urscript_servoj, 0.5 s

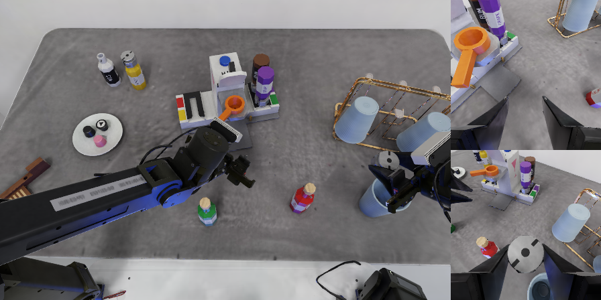R joints -29 50 53 -60 -46 -50, 233 -289 223, 64 46 -62, 58 -81 0, 39. L joints -51 88 54 -6 -9 -7, 298 -13 132, 59 -47 -66, -63 -78 0, 45. Camera -1 -3 726, 46 2 -89, 2 -100 -1
servoj([-0.5024, 0.8725, 0.9256, -1.0526, -0.8003, -0.8748]) # right
rq_move(148) # right
servoj([-0.8825, 1.5424, 0.9485, -0.1003, -0.1602, -0.1176]) # left
rq_move(132) # left

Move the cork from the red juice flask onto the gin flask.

rq_move(255) # right
servoj([-1.1146, 1.7334, 1.3853, -0.4942, -0.0557, -0.0345]) # left
rq_move(135) # left
